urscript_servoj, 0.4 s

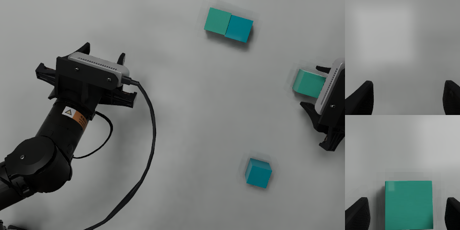R joints -7 89 -94 38 64 -108, 417 -234 369, 58 50 -65, 77 -7 63, 63. L joints -47 76 -69 69 49 -72, 368 143 406, 95 -2 -32, -4 -100 -7, 58. Camera 118 -44 930, 32 8 -95, 24 -97 0
servoj([-0.1150, 1.5493, -1.6340, 0.6646, 1.1224, -1.8898]) # right
rq_move(94) # right
servoj([-0.8239, 1.3271, -1.2078, 1.2128, 0.8631, -1.2591]) # left
rq_move(108) # left

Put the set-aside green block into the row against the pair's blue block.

servoj([-0.0854, 1.6029, -1.6279, 0.6616, 1.0633, -1.8987]) # right
rq_move(91) # right
